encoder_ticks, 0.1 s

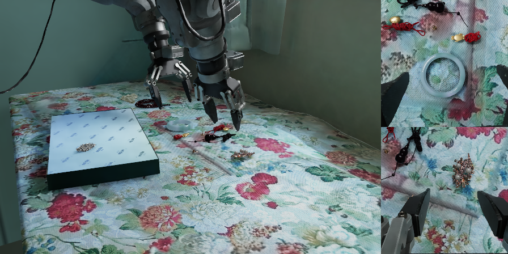R joints 42 55 -102 89 128 -27 19, 602 -120 89, 36 20 -91, 40 -92 -4, 57. L joints -21 -52 73 -70 -47 28 47, 587 106 64, 10 -42 -90, -97 -25 1, 92. Camera 219 -740 367, 41 84 -37, 90 -44 0
2529,2679,888,3058,3506,1743,2263,57,1814,1452,2874,1247,1509,2370,2581,92

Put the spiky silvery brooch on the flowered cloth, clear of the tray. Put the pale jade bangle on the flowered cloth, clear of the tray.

2486,2735,901,2973,3549,1765,2306,57,1798,1451,2898,1249,1496,2364,2572,92
